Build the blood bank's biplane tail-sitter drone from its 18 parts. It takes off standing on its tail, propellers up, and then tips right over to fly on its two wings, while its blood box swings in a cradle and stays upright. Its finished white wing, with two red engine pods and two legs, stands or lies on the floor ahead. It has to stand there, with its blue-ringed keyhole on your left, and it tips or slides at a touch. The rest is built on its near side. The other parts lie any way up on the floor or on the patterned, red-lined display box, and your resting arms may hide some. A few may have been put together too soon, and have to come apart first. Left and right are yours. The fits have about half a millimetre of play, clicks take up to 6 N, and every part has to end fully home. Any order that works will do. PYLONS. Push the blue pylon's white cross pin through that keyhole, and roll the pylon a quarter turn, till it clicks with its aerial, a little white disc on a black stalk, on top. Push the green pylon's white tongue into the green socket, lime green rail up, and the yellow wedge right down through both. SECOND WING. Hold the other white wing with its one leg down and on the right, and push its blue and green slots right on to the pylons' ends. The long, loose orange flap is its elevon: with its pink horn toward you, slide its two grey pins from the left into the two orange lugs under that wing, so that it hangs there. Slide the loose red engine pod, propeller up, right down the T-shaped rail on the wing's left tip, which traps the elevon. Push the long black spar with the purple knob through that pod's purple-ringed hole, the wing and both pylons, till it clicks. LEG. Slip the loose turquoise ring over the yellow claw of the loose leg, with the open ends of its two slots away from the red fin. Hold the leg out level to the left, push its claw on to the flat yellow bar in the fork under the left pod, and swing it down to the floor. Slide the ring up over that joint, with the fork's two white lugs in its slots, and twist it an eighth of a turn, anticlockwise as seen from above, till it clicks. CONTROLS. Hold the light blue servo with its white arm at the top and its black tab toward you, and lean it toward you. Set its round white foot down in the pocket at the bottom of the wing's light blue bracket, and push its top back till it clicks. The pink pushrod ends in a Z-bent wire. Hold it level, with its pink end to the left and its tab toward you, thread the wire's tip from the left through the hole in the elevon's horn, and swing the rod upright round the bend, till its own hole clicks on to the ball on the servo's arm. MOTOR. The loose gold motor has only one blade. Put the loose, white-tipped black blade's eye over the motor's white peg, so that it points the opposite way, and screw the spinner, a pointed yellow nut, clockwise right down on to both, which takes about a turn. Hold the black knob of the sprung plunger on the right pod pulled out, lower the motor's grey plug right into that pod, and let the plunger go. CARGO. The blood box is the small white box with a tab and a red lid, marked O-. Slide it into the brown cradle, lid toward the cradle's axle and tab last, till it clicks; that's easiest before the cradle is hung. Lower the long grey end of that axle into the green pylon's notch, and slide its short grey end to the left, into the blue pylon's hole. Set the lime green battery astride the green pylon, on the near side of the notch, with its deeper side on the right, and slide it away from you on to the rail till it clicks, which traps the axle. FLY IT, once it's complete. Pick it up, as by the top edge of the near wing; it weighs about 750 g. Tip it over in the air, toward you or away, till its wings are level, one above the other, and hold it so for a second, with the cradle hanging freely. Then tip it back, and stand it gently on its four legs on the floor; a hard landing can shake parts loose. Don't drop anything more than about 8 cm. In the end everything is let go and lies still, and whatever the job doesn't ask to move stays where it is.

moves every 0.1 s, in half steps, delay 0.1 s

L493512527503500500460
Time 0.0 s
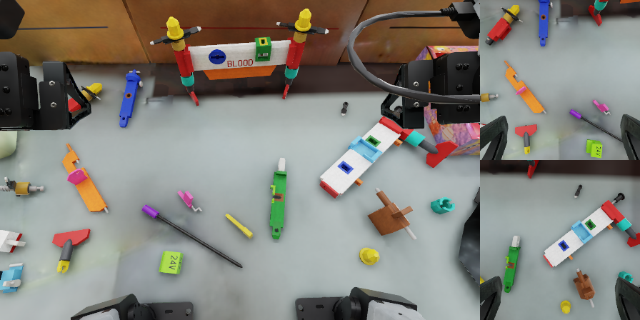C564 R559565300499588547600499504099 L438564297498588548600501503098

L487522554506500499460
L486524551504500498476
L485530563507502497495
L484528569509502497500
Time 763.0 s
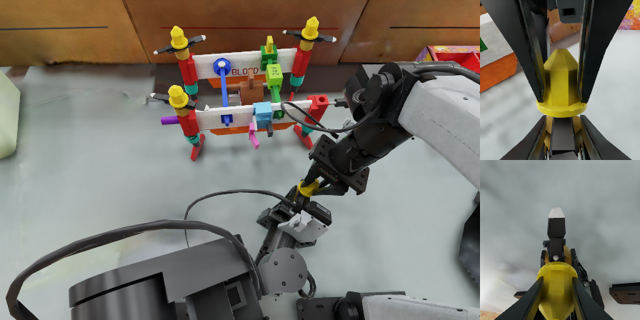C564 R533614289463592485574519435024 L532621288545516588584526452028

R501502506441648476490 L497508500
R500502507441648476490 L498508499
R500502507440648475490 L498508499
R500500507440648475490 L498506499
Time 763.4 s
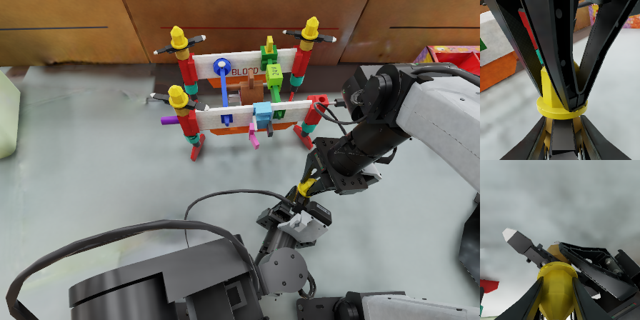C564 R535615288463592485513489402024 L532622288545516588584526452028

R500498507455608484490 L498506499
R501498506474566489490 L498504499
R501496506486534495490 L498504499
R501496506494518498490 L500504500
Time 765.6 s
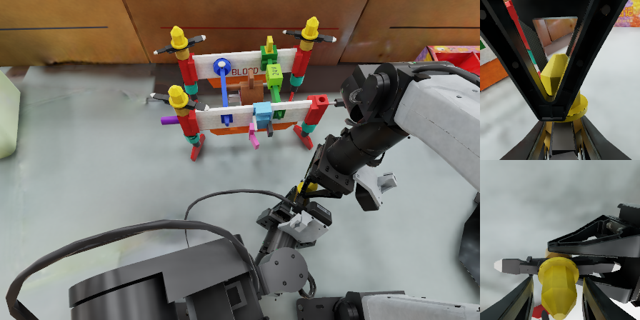C564 R535615288463591484458468415043 L532622288545517588584527452028

R504498498
R504498498517458507500
R501498498535416512500
R501498498548382519500
R501498496554366521500
R502496497557358523500
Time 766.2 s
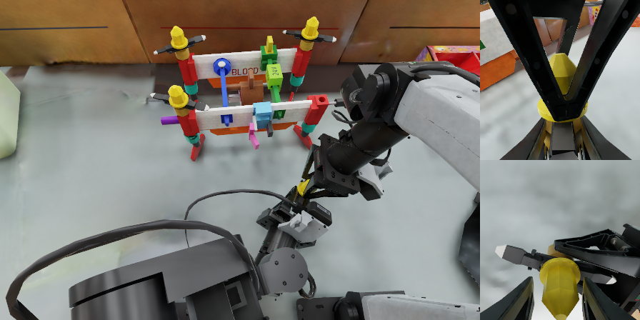C564 R535615289463592484493480402043 L532622288545517588584527452028

R502496497560352522500
R502498497562350524500
R502498497562348524500
R502498497563348525500
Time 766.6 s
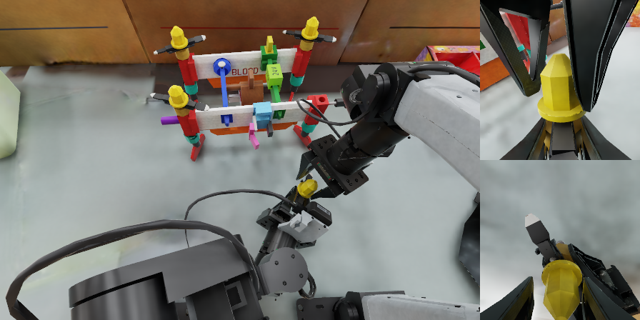C564 R533615290463592485558510419043 L532622288545517588584527452028

R502498497563348525500
R502498497563348525500
R502498497563348525500
R502498497563348525500
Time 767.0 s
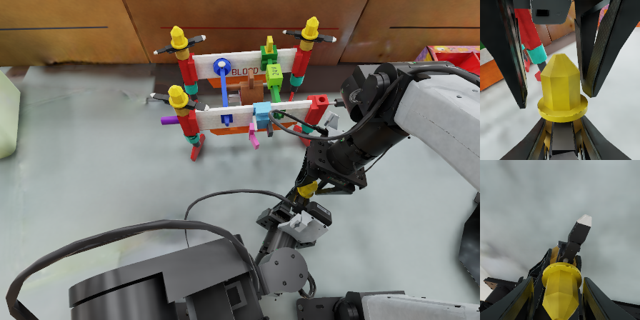C564 R532614289462591485592535483043 L532622288545517588584527452028

R502498497563348525500
R502498497563348525500
R504498498563348525500
R504498498563348525500
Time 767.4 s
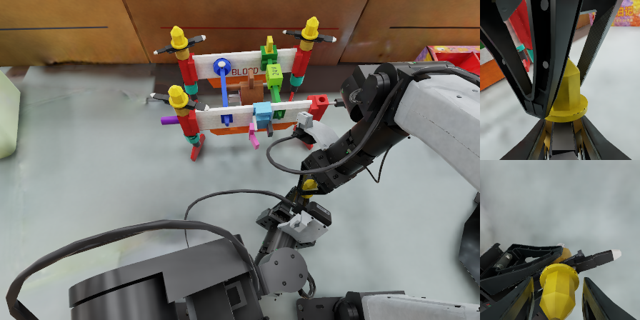C564 R531613287462591485572540556043 L532622288545517588584527452028

R504498498563348525500
R504498498563348525500
R504498498563348525500
R504498498546388518500
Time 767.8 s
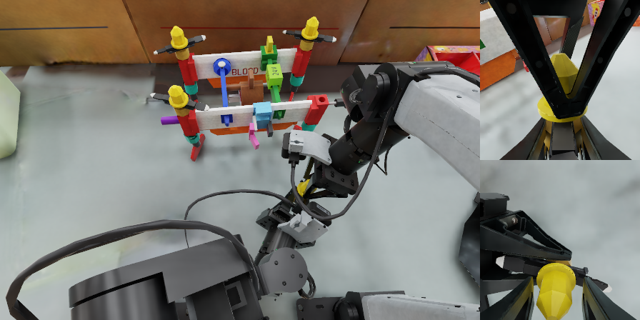C564 R531613286462591484519525595043 L532622288545517588584527452028

R503498500529430511500
R503498500515464506500
R501498498508482503500
R501498498504490501500
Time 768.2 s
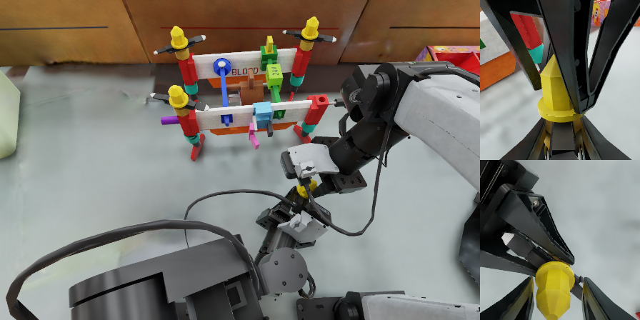C564 R532613285462591484474506596043 L532622288545517588584527452028

R503498500503494500500
hold
hold
hold
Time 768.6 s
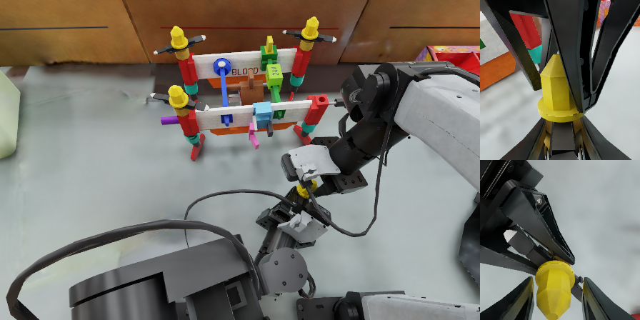C564 R532614285462591484470505595043 L532622288545517588584527452028

hold
R500500497500504497500
R498504496499506492500
R498504496499506492500
R500502497499506494500
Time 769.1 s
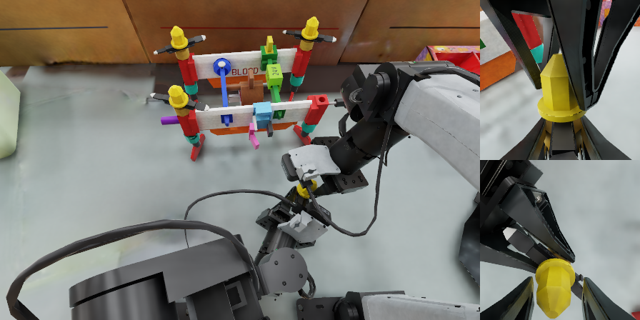C564 R533614285464592484471505596043 L532622288545517588584527452028

R500500497501504496492
R498500499501504498492
R497500498501502498495
R497500498
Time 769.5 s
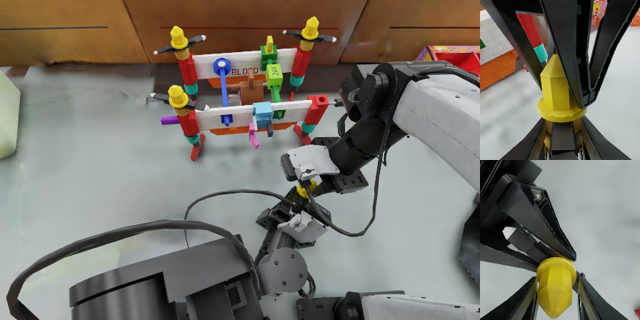C564 R533614285465592484473507596036 L532622288545517588584527452028

R497500498
hold
R498504499500502500487
R500504497500500500487
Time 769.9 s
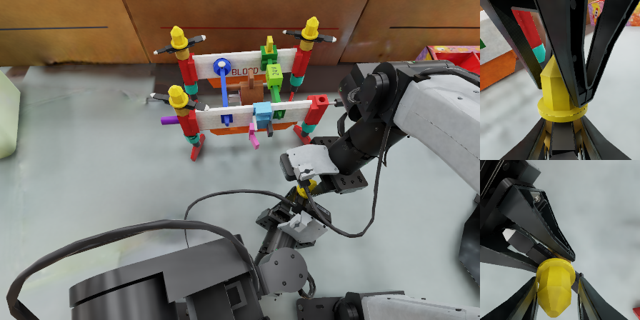C564 R533613285466593485473506596033 L532622288545517588584527452028

R500504497500500500493
hold
hold
hold
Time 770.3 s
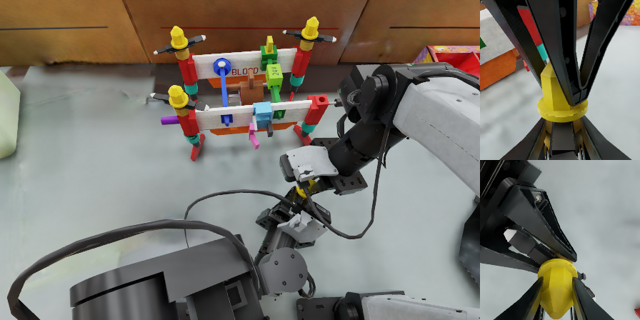C564 R533614284466593485473506596024 L532622288545517588584527452028

R500500500500500500476
R500500500500500500476
R500500500500500500476
hold
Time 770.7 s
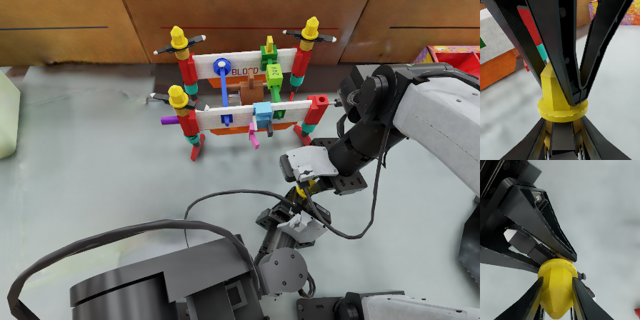C564 R533614284466593485473506596024 L532622288544517588584527452028

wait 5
R500500500485544494490
R500502500468588487490
R500502500455622481490
R498502499449640479490
R498502499446650477490
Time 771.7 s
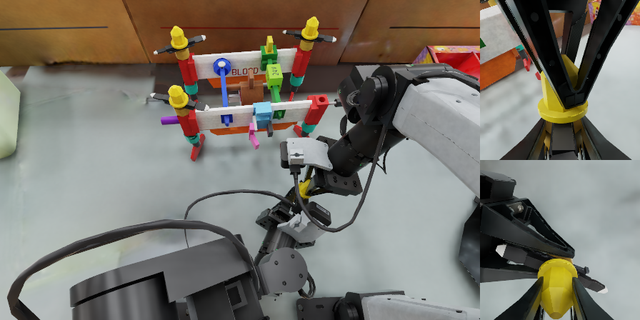C564 R532614285466593485511520597024 L532622288545517588584527452028

R498502499443656477490
R498502499441658476490
R499500502441658476490
R499502502441660476490
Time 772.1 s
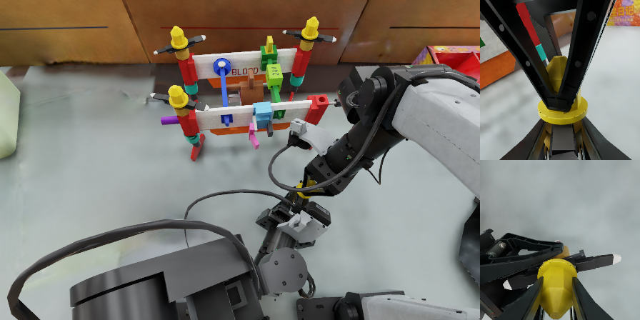C564 R531614287466593486574536557024 L532622288545517588584526452028

R497502500441660476490
R499502502442662474490
R499502502442662474490
R499502502442660474490
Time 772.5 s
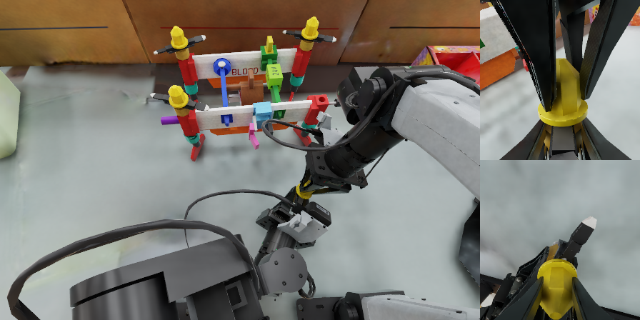C564 R532615288466593486593531479024 L532622288545517588584526452028

R499502502440660475490
R499502502441660476490
R499502502441660473490
R500504503455620481490
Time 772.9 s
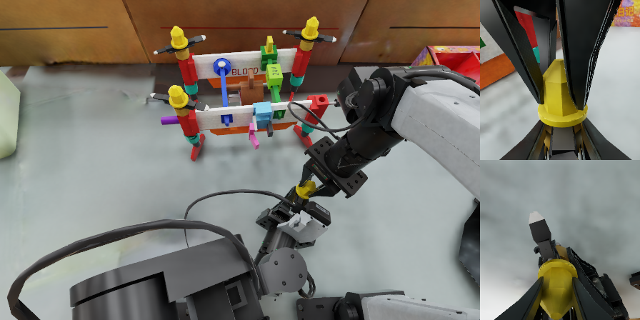C564 R534616289466593486556508417024 L532622288545517588584525452028

R499502502468586487490
R499502502477562494490 L498498503
R496500502482546497490 L497498505502496504490
R496500502487540498490 L497498505502496504490
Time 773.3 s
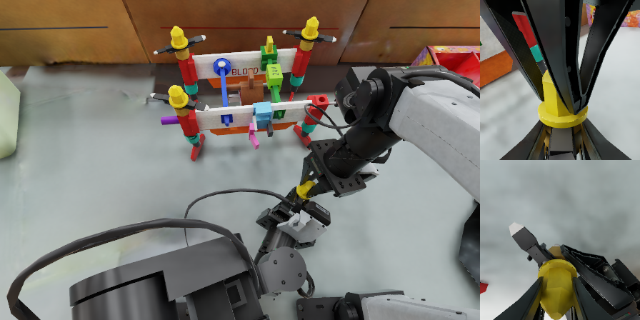C564 R535616288469594485530495405025 L532623288546518587583525451028

R496500502488534499490 L497498505
R496500502488532499490 L497498505
R496500502488528499490 L497498505
R494500501490524500490 L498498503
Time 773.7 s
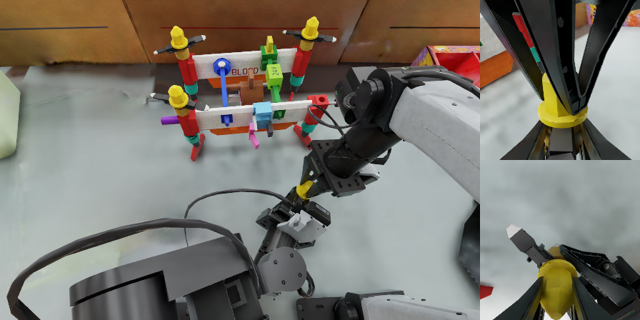C564 R535616288469594486525494403025 L532623288546518587583526451028

R494500501492522501490 L498498503
R496500499492516501490
R496500499494512501490
R497500498494508501490
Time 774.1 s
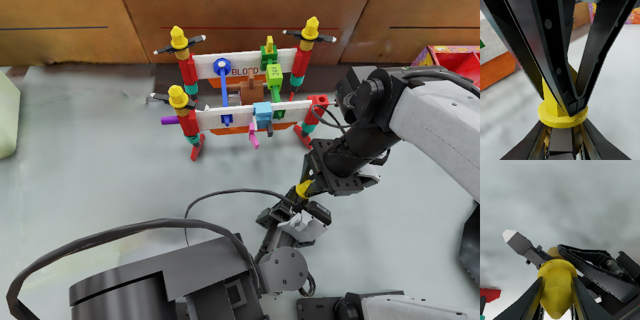C564 R535616289468594486517491402025 L532623288544518588583528452028

hold
hold
hold
L501496498
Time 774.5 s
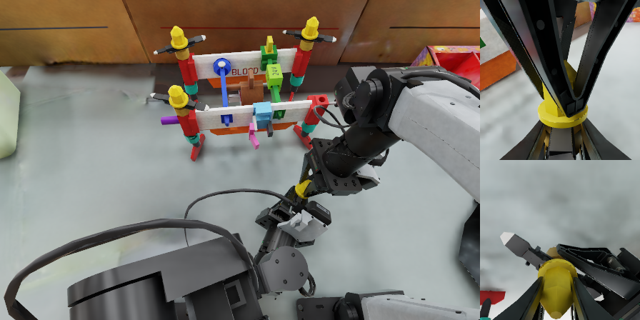C564 R534616289467593486513490401025 L532623288544518588583529453028

L503496500
R500498497499496502521 L503496500
R500498497499496502521 L503496500
R501498498502494501518 L504496498
R509500504508486496500 L506500495498504496490
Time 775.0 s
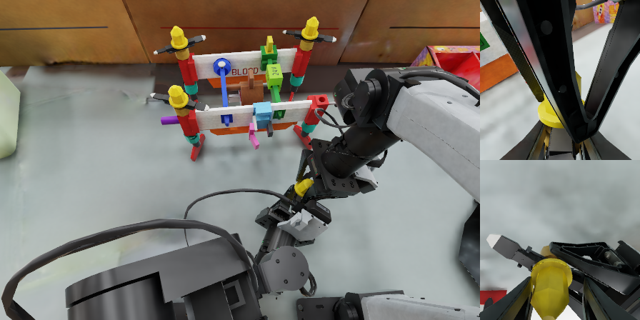C564 R533616288464592483509486401044 L531622289542517589584529454028

R511500505511484495500 L506502495498506496490
R511502505509486494500 L506502495498506496490
R511500505509486494500 L506502495498506496490
R508500506508490496500 L505502496
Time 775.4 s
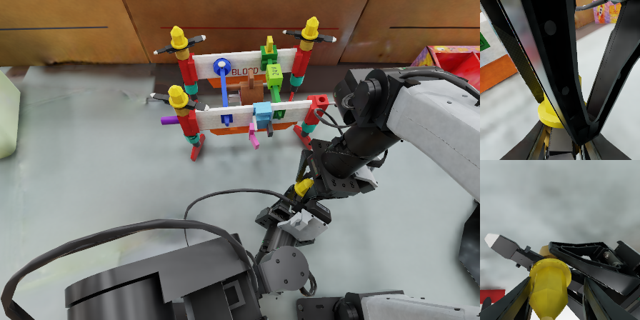C564 R533616287464592483511486402045 L531622289543517589584529454028

R507500505507494497500 L502502497
R504498505506496499500 L500504497
R501498506 L497506498
R501498506 L496508499
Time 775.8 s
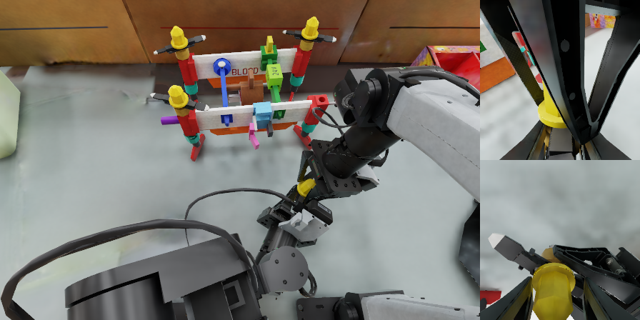C564 R534617288466593483515488402045 L532621288545516588584526452028

R499498504 L496508499
R499498504 L497506500
L497506500
L497504500
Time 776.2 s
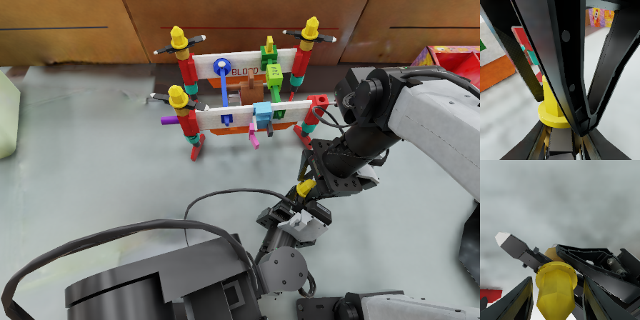C564 R534616288467593485515489402045 L532622288545517588584526452028

L497504500
L498504499
hold
R508480503
R517460507
R528438512507502500505
R533430508512500501505
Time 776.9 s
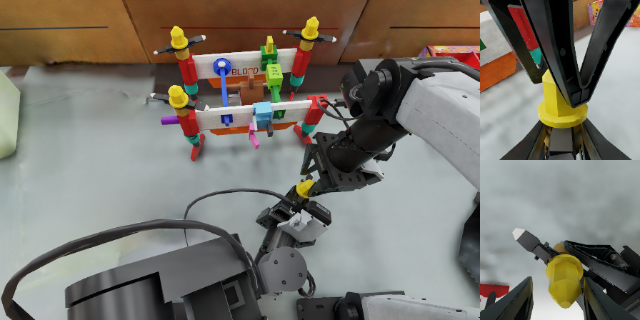C564 R536612291466593488513492401046 L532622288545517588584526452028

R542436513518500503500
R548442522523498502500
R536464518516498501500
R535470527517496500500 L499484504501498498490
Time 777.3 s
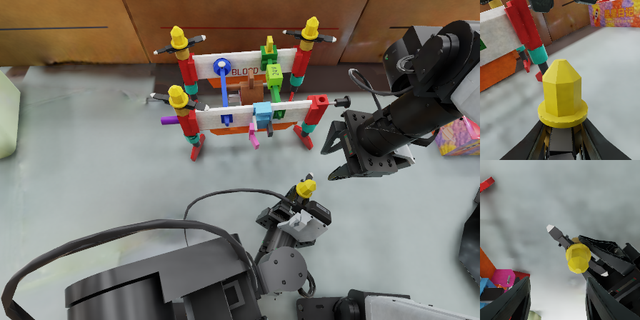C564 R544602296466594502509505401049 L532622288545517588584526452028

R539470539518496498500 L501466508502498494490
R534476536517496500500 L501460508502498494490
R537480545517496500500 L506436516504498488490
R537488552516496501500 L506424523505498486490
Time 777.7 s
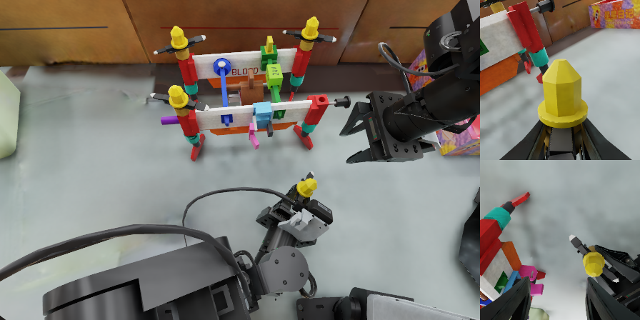C564 R550595301467594513508516402049 L532619288545517588584526452028

R531492551514496500500 L507434525504498488490
R530492562519496501500 L512428528505500486490
R528492571524496500500 L517428531504502488490
R525494566522498500500 L515436528502502490490
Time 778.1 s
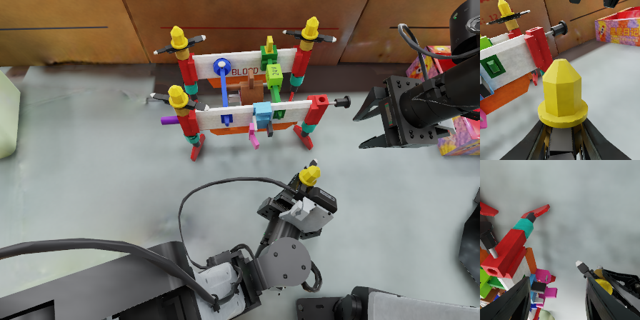C564 R556592308469593520507524403049 L532610291544513589586523454028

R524500578526498498500 L516428533505500486490
R519504589529498496500 L518426537504502488490
R514508578526498498500 L516436533504502491490
R507512578527500497500 L517426539506502487490
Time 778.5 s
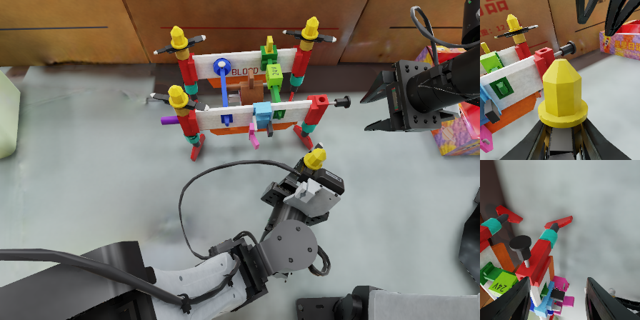C564 R560591317471591531507534406049 L533602297543510590588519456028

R497516574527500497500 L520422541508502486490
R493518556520500499500 L523414555509502484490
R494520537510500502500 L524404560511502481490
R493514524 L523406565511502481490
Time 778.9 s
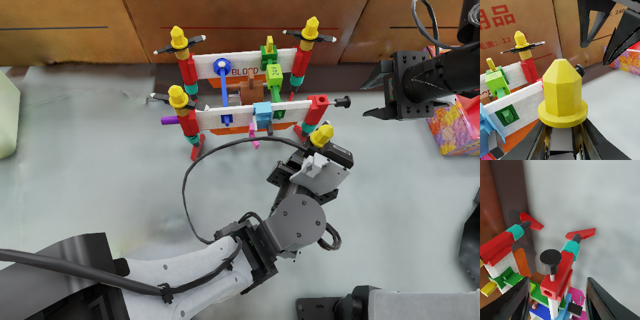C564 R562591325474587541507544411049 L535594304542505591589516458028

R493514517 L525412566511502481490
R491516513 L528428571513502482490
R489516512 L530446569511502484490
R490518510 L525466552508504489490
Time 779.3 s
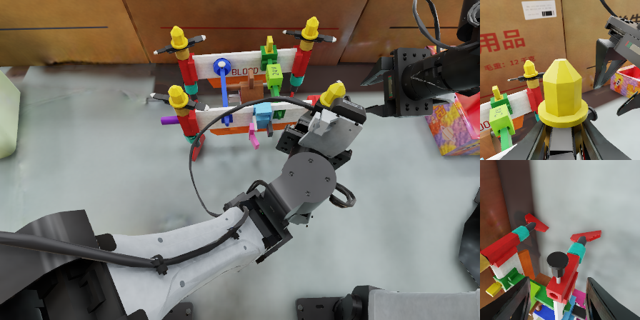C564 R562591327474586544507547412049 L538582315540497592592510461028

R492514504 L520470545512504486490
R496508502 L517468541515504481490
L516470543517502480490
L514468536515502481490
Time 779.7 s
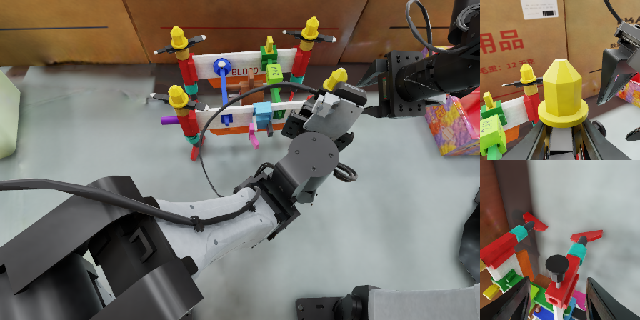C564 R561593328472586543507546411049 L540584323539495592592509462028

L511458527515504481490
L508456520517504483490
L507464517516504484490
L507474515515502486490
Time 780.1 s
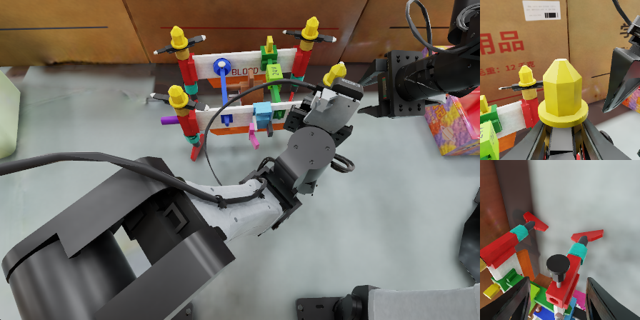C564 R561593328472586543507546412049 L541584326538490592592506462028

L507478515514502488490
L506476516514502488490
L504470515514502488490
L504470512510502490490
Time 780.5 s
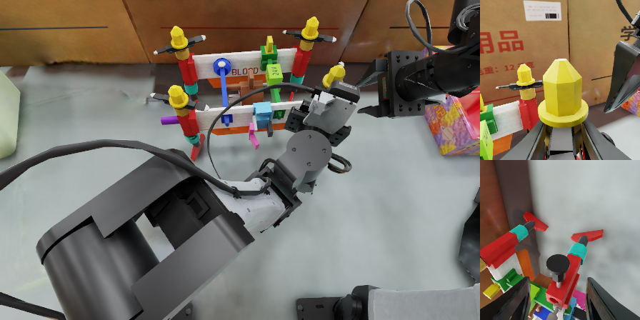C564 R561593328472586543507546412049 L542586328538487592593504462028

L503472507509502491490
L503472507507502493490
L503472507507502493490
L503472507507502493490
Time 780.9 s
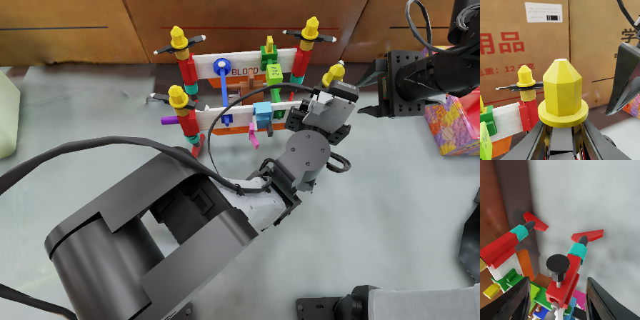C564 R561593328472586543507546412049 L542586328537485592593504463028

L504476505506502495490
L502484504505502496490
L502494501
hold
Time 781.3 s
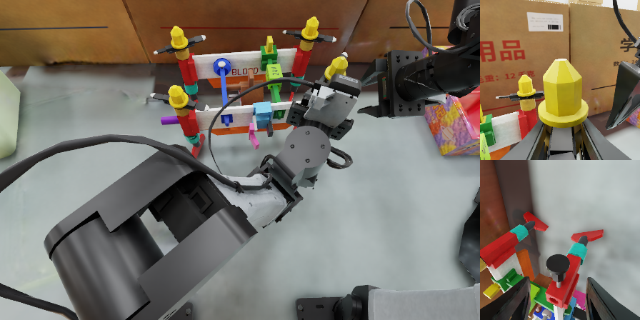C564 R561593328472586543507546412049 L542582329538482591593502462028

hold
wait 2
R497510505 L500504500
R490518510500498500500 L500506500496498502490
R487528515 L500508500
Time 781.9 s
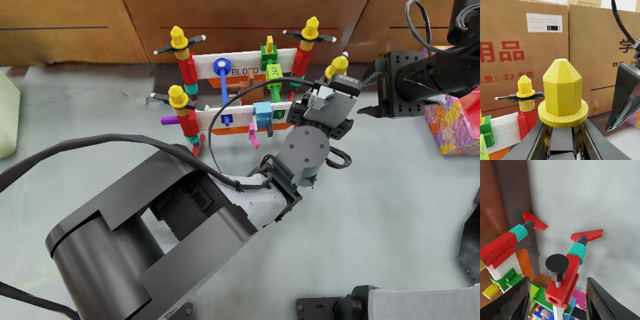C564 R561594328472586542507546411049 L542583329538481591592502462028

R491530520 L500510500495498504490
R495526521502500501500 L500512500495498504490
R499520519 L500512500495498504490
R500512517 L500512500495498504490
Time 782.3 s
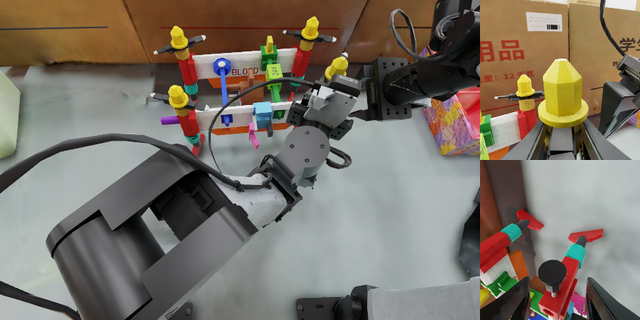C564 R558598329471587541508545411049 L543583329538482591592502462028

R497512515 L500514500492498504490
R497514515 L500514500492496504490
R497518515 L500514500492496504490
R498516513 L500510500493498503490
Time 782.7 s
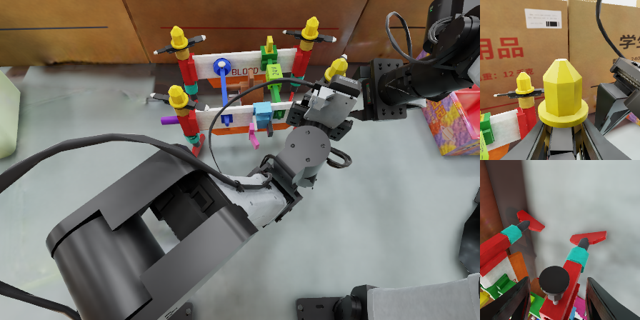C564 R558600330470586541508545411049 L543584329538483591592503462028

R501510513 L501506498
R502504511 L501504498
R503502509504502498488
R503504507503502500488
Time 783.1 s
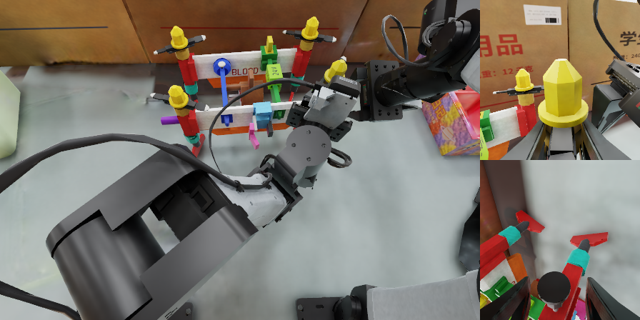C564 R557601331470586541508545411047 L543585330538485591592503462028

R503504507503502500493
R504502505 L500496497
R502500504 L498492499
L498490499
